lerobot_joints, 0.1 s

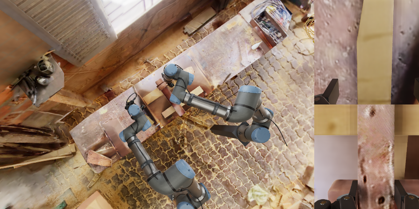R joints -65 -136 -54 -80 91 121, 774 -162 138, 0 1 -100, -99 11 0, 44. L joints -96 -136 -66 -67 90 -13, 751 177 51, 0 0 -100, 12 -99 0, 87. Camera 588 119 1370, 8 -8 -99, -67 -74 0
{"right_j1.pos": -64.9, "right_j2.pos": -135.8, "right_j3.pos": -53.8, "right_j4.pos": -79.8, "right_j5.pos": 90.6, "right_j6.pos": 120.7, "right_grip.pos": 50, "left_j1.pos": -95.5, "left_j2.pos": -136.1, "left_j3.pos": -66.4, "left_j4.pos": -67.5, "left_j5.pos": 90.5, "left_j6.pos": -13.3, "left_grip.pos": 99}

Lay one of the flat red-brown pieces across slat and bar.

{"right_j1.pos": -64.9, "right_j2.pos": -136.0, "right_j3.pos": -54.2, "right_j4.pos": -79.4, "right_j5.pos": 90.6, "right_j6.pos": 120.6, "right_grip.pos": 10, "left_j1.pos": -95.5, "left_j2.pos": -136.1, "left_j3.pos": -66.4, "left_j4.pos": -67.5, "left_j5.pos": 90.5, "left_j6.pos": -13.3, "left_grip.pos": 100}
